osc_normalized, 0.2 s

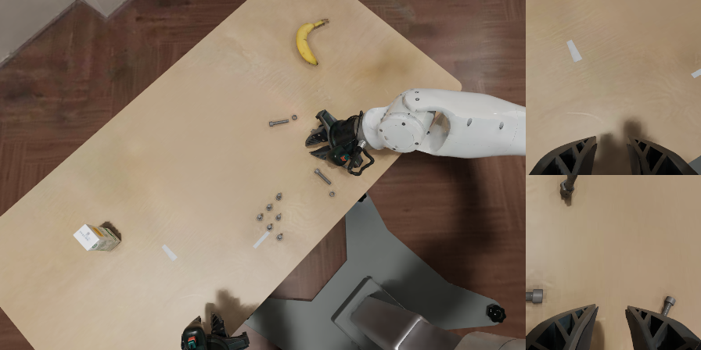R 524 -119 75, 42 39 -82, 88 3 47, 21. L 408 303 132, 46 -22 -86, -44 -90 0, 21. Camera 409 138 892, 17 -15 -97, -69 -73 -1

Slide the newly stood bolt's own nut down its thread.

[0.072, -0.157, -0.056, 0.217, 0.283, -0.440, 0.46, 0.000, 0.000, 0.000, 0.000, 0.000, 0.000, 0.46]
